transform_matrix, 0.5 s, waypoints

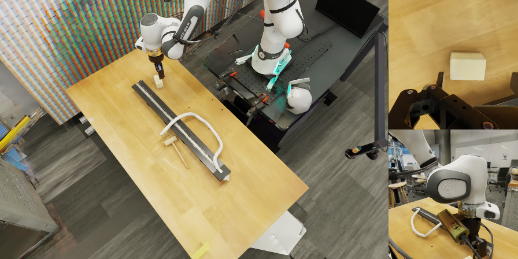R 472 -306 104, -2 -2 -100, 36 93 -3, 83. Camera 921 496 1218, -30 -35 -89, -76 65 0
matrix: -0.931 0.364 -0.023 0.472 0.364 0.931 -0.019 -0.306 0.015 -0.026 -1.000 0.104; gripper: 0.083

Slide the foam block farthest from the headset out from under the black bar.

matrix: -0.931 0.365 -0.003 0.477 0.365 0.931 -0.001 -0.319 0.003 -0.003 -1.000 0.087
